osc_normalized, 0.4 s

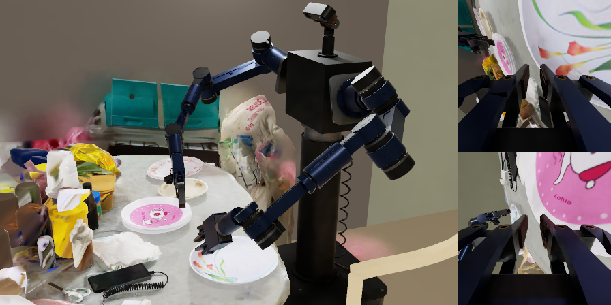R 527 91 78, 14 85 -50, -11 -49 -86, 19. L 554 379 76, 14 -75 -64, 3 65 -76, 17. Camera 935 1678 851, -32 -88 -34, -94 34 0

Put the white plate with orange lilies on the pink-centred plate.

[-0.044, 0.136, 0.003, -0.001, 0.002, 0.004, 0.45, -0.057, 0.138, -0.005, -0.005, -0.009, -0.003, 0.51]
